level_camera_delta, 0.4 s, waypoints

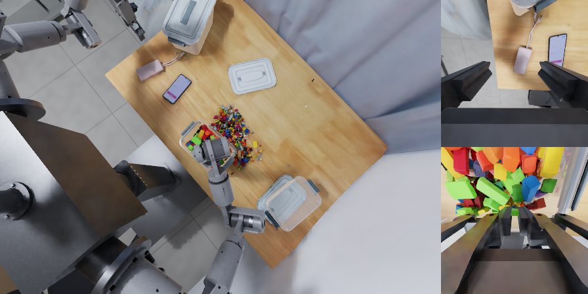R -59 976 63, 1 100 0, 73 0 -68, 11. L -365 840 619, -3 100 3, 68 4 -74, 74. Camera 1100, 1 99 13, 100 -1 0

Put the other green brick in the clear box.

R500500500500500500518 L500500500
